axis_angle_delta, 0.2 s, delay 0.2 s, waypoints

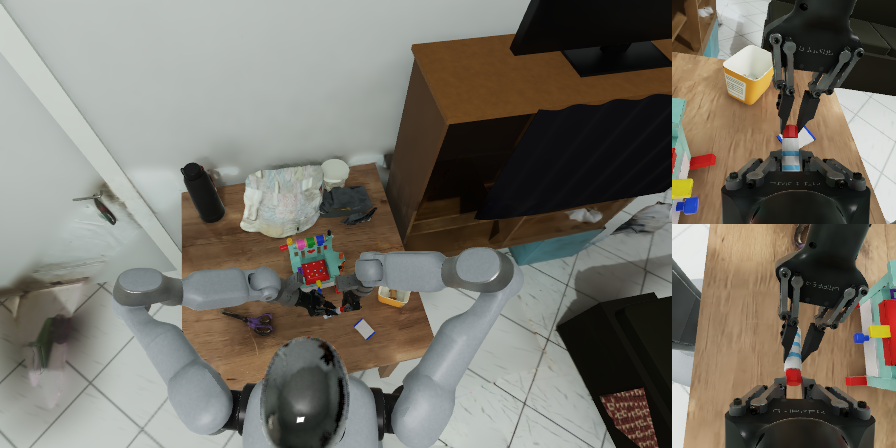R 354 -74 125, -6 24 -97, 97 25 0, 17. L 348 -47 112, -4 -76 -65, -96 -14 23, 20. Camera -81 -37 1403, 52 0 -86, 3 -100 2

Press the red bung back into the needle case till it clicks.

right position: -0.2 0.3 0.0; rotation: 0.84 0.32 0.43 0.7; gripper: 3.2
left position: 0.0 -0.2 0.4; rotation: -0.95 0.08 -0.31 0.6; gripper: 0.0
